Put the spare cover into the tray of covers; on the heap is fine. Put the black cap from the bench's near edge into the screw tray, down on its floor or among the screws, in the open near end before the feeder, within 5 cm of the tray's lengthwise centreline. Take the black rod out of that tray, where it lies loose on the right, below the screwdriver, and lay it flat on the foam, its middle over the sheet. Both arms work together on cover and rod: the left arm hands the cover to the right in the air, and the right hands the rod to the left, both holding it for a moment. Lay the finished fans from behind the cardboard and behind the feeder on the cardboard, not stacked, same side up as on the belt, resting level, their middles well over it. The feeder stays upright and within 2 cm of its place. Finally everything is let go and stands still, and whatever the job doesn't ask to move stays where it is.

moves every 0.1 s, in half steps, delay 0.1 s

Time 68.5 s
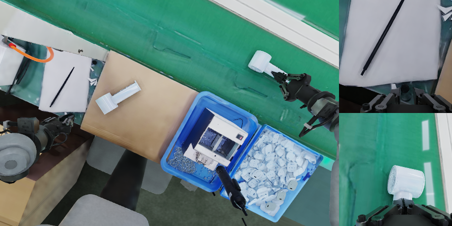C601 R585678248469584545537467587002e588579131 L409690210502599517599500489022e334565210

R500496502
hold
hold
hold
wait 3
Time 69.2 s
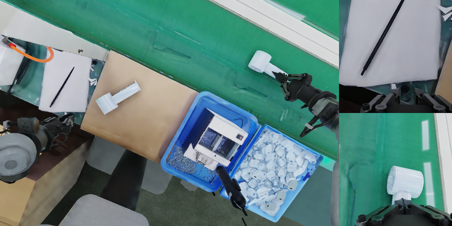C601 R585677248469584545537467587000e588578131 L409690210502599517599500489022e334565210

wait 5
R500500500500500500540 L498502502500500500495
R500500500500500500540 L498502502500500500495
R500500500500500500540 L498502502500498500494
R500500500500500500536 L498502502500498500494
R500500500500500500524 L498502502500500500494
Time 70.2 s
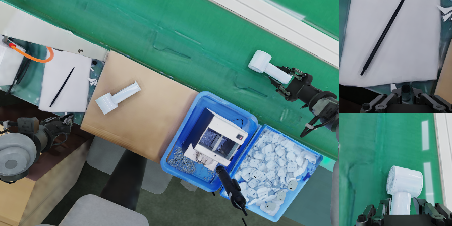C601 R585677248469584545537467587045e588578131 L409691210502599517599499489016e334565210

R500500500500500500513 L498502500500500500495
L498502500500500500495
L498502500500500502495
L498502500500500502495
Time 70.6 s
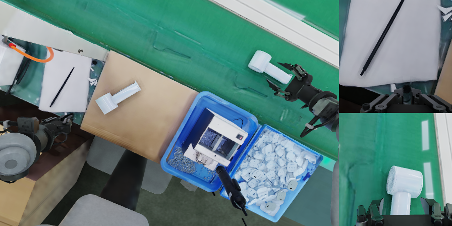C601 R585677248469584545537467587063e588578131 L409691210502599517599499489013e334565210

L498502500500500500507
hold
hold
R504510506490510505500
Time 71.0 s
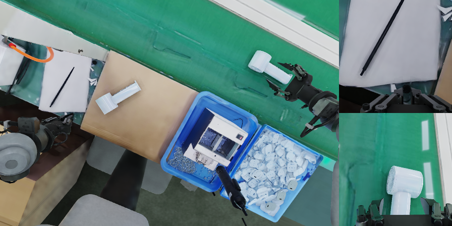C601 R585677248469584545537467587063e587578132 L409691210502599517599500489013e334566211

R507520512479522511500
R501526520481518509500
R495526518490510505500
R497526512492508504500
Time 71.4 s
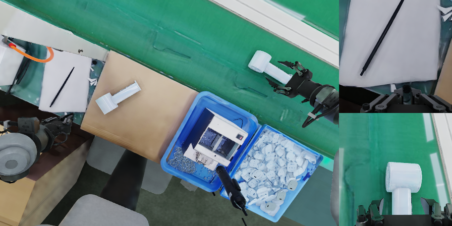C601 R587681250469587539549479585063e586580138 L409691210502599517599499489013e334566211

R498520504494504502500
R496518504
R496518502
R496518500
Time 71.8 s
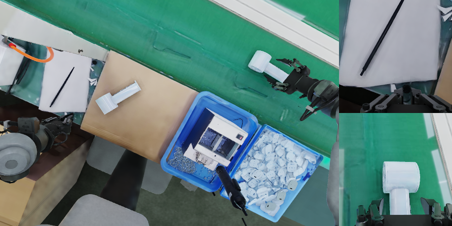C601 R587684252469587538551482584063e585581141 L409691210502599517599499489013e334566211

R496518500
R498518502
R498518502
R498514500
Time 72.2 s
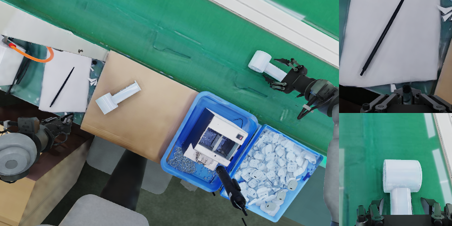C601 R586687252469587538551482584063e584583143 L409691210502599517599499489013e334566211

R496510500
R498506498
R498504498
R500504498
R500504498
R498504498
R498504498
R500504498
R500504498
R498504498
R498504498
R500504498
R500504498
R498506498500500500460
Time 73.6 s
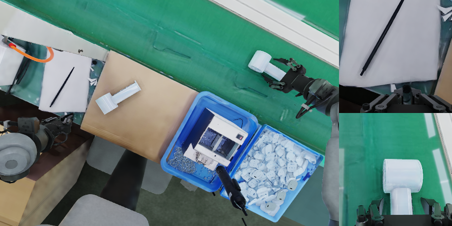C601 R586688252469587538551482584063e583583143 L409691210502599517599499489013e334566211

R498508498500500500460
R500508498500500500460
R500506500500500500466
R498506498500500500467
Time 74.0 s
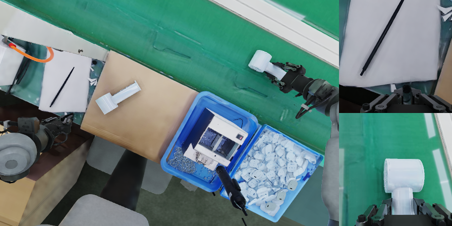C601 R586688252469587538551482584033e583584143 L409691210502599517599499489013e334566211

R498506498500502500467
R500488498500502500467
R498474498
R500448500
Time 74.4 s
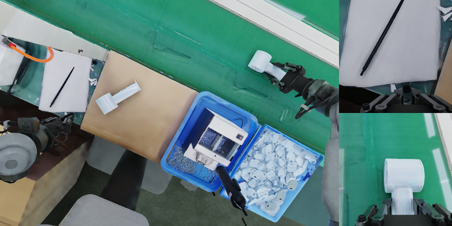C601 R586687252469587538552482584033e584583143 L409691210502599517599499489013e334566211

R502430502
R504450504
R504480504
hold
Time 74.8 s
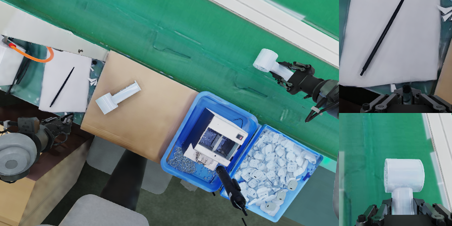C601 R586678252469587538551482584033e586579140 L409691210502599517599499489013e334566211

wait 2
R470492500500492500490 L498478500
R440486503500484500490 L498456500
R440484505500484500490 L504456504
R446484507500486500490 L532466496496506492500
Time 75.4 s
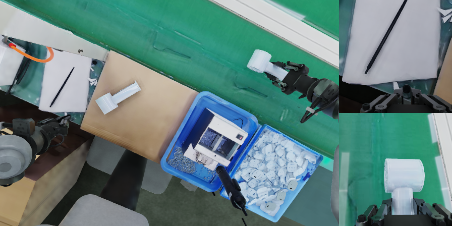C601 R581677252467587536547482586033e586579140 L408687209502599516599500489013e332563209

R442484507500484500490 L559472489493510486500
R438482507500484500490 L565474490493510486500
R438482507502484500490 L569480488493512486500
R440482507502484498490 L575486488493512482500
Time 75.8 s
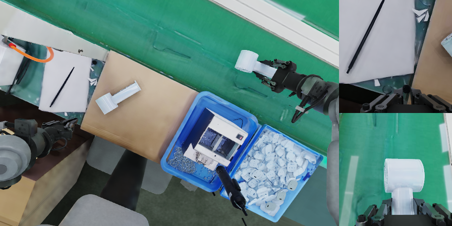C601 R568674252463587532537482591033e586578141 L419681207511599511598491483013e332562209

R438484507500484498490 L575490486491512481500
R458488506500490500490 L542494494495508490500
R458488504502490500490 L544494496497508490500
R452488501500488500490 L561494489493510488500
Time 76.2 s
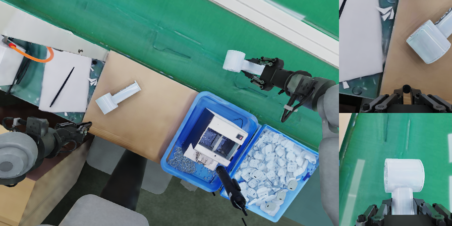C601 R558671253461588529529482594033e585577143 L431679204522598504595480477013e335566212

R438484503500484500490 L573492486493512484500
R460490506502490500490 L542494496497508490500e510522507
R458492502502490500490 L540496492496506492500e510526507
R452492495500486500490 L557496485495508490500
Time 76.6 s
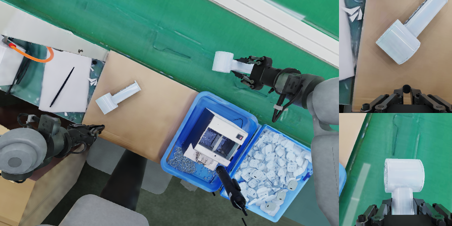C601 R549670253459588526521482596033e585577145 L442678201530595498591470472013e338571216

R436488495500482500490 L569494478493512486500
R458490500502490500490 L541496490494508492500
R458494496502490500490 L541496490496506494500
R453496489500486500490 L557494481497508490500
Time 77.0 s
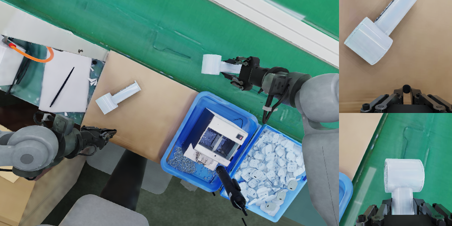C601 R541668252457587522514482597033e584576147 L452677197536593491587463468013e342576219

R439494487500484500490 L570492474495510488500
R458494494502490500490 L541496488496504494500
R460498490502490500490 L541496486498504494500e522534505
R455500482500486498490e500492508 L553496477498508492500e532548508
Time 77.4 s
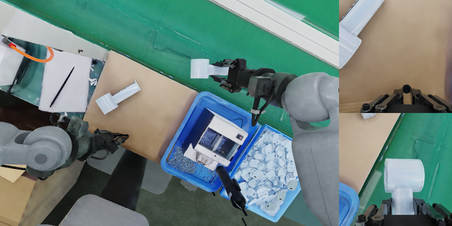C601 R531668249455587518505482598033e584576148 L464676193542590486583456465013e349584223

R441500475500484500490e497492512 L564496465494510492500
R460498490502490500490 L537498484498504496500
R463500486502490500490 L537498482498504496500
R455504476500488500490 L552498471498506494500
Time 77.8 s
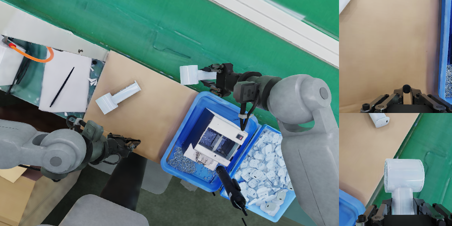C601 R523668245454588515497482598033e584576149 L474675187545587482578451462013e355592225

R444506467500486500490 L564496463498508494500
R465504480500490500490 L535498478
R467506478500490500490 L535498478498504496500e530534498
R462510470500488500490 L550500471498504496500e542546496
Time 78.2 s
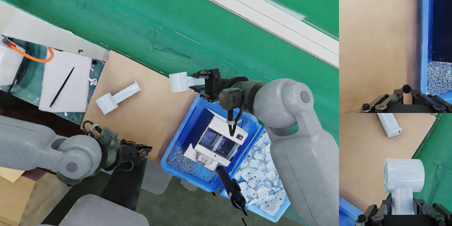C601 R516669240453588511489482598033e583576149 L483675181548585479575448459013e364599227

R448512459500486502490 L560498459498506496500
R465508474500492502490 L537498478
R467508474500492500490 L535498478498504496500
R462510468502490500490 L548500469498506496500
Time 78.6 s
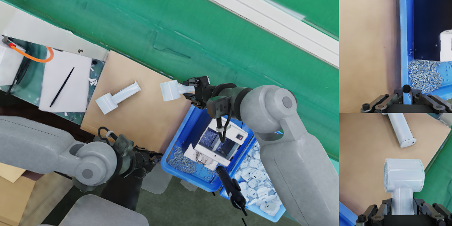C601 R508671235453588508483482597033e583577149 L493674175549584476572446457013e373607227

R450514457500486500490 L560498459498506496500
R471510472500492500490 L535500478e535530490
R467508472500492500490 L535506478500504498500e531530484
R458512464500488500490 L550508471498504496500
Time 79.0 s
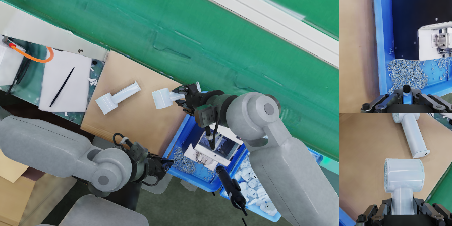C601 R502673228452588505476482595033e583578149 L502674169550582474569443455013e383613226

R454514459500488502490 L550506469498504496500
R458522466500490502490 L543520476
R464528468500490500490 L541530476500502500500
R473520477500492500490 L525524485
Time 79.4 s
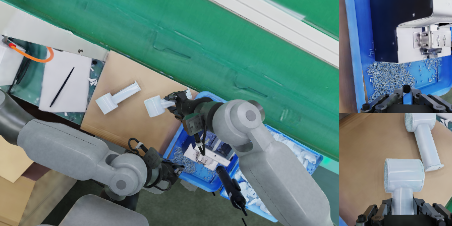C601 R495676222452588502469482593033e582579150 L512676163552581472566441453013e392619224

R483518487 L518524493
R490520497 L519524491e513518483
R492522494 L517524489e511518481
R496512498 L510514495
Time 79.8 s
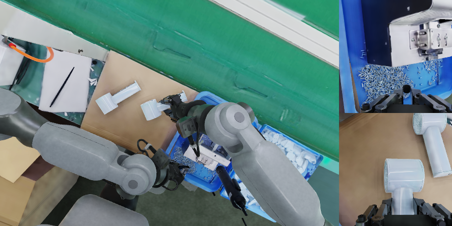C601 R492680219452588500467482593033e582581150 L516681160551581472566442453013e397622221

R496510500e498496508 L510512499
R496510502 L510512497
R498510500 L508512496
R498508502 L506510496
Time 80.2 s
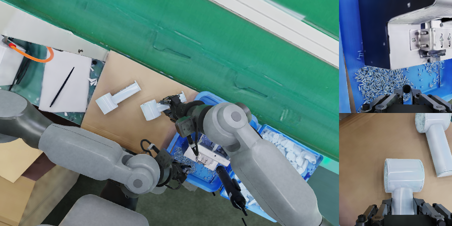C601 R491682219452588500467482593033e581581151 L518683160552581472566442453013e398624220

R498508502 L508510496
R498510500 L508512494
R498510500 L506512494
R498506500 L504506498
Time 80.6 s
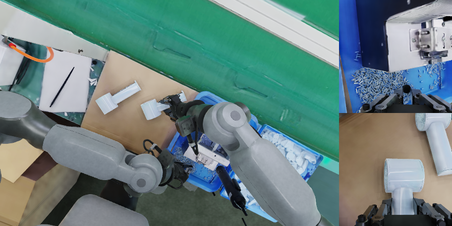C601 R492684219452588500467482593033e581582151 L520686159552581472566442453013e400624219

R496502500 L502502500
R496502500
hold
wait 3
R498502500500500500523 L500498500500500498514
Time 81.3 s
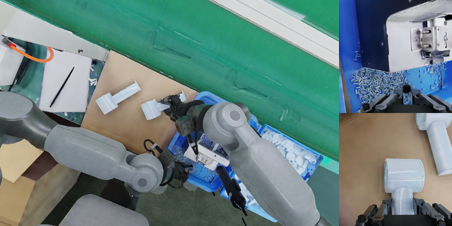C601 R492684219452588500467482593033e581582151 L520687159551581472566442453013e400625219

R498502500500500500523 L500500500500500498510
R498502500500500500520 L498502500500500500506
R502500500500500500507
hold
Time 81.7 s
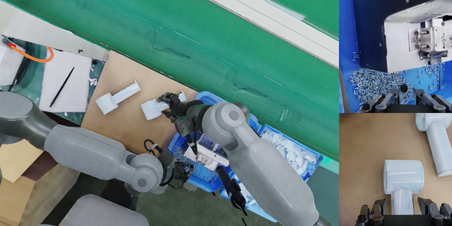C601 R491684219452588500467481593054e581582151 L521686159552580472566441453023e400625219

hold
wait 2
R516470499 L479472511
R528440500 L461444522
R536422508 L463424526
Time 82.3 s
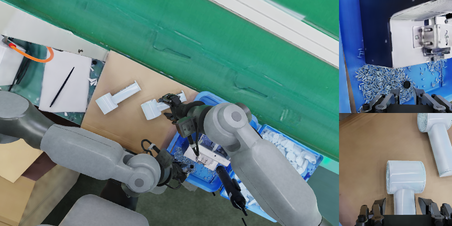C601 R493681218452588499467482593055e582581150 L517684160551581472567442454023e398623220

R536420506 L463422524
R524452505 L479452513
R510482505 L498480506e490502495
L502496500e498506492
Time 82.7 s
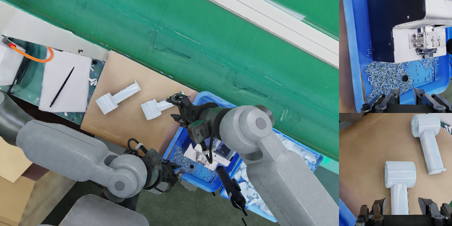C601 R498670219452588500467481593055e585575146 L511673163552581472566441453023e391619223

L502496500
L502496500
L502496500
L502496500
L502496500
hold
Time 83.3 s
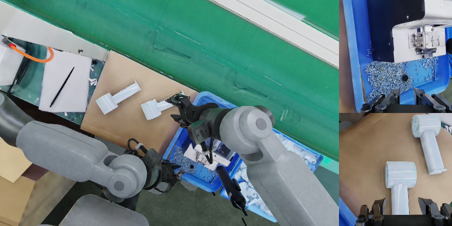C601 R498670219452588500467481593055e585575146 L511673163552581472566441453023e391620222

hold
hold
hold
hold
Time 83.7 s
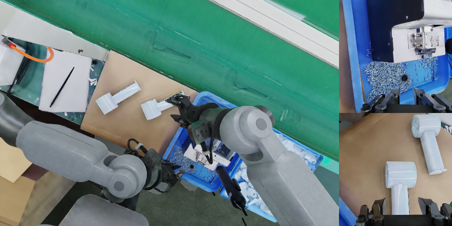C601 R498669219452588500467482593055e585575146 L511672163552581472566441453023e391620222

hold
hold
hold
hold
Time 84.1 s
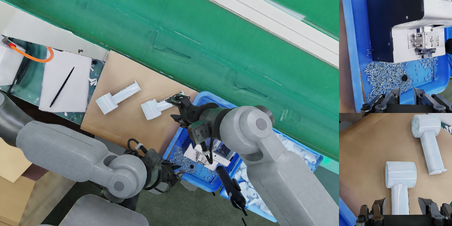C601 R498669219452588500467482593055e585575146 L511672163552581472566441453023e391620222

hold
hold
hold
hold
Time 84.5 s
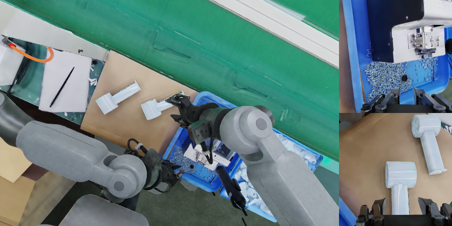C601 R498669219452588500467482593055e585575146 L511672163552581472566441453023e391620222

done
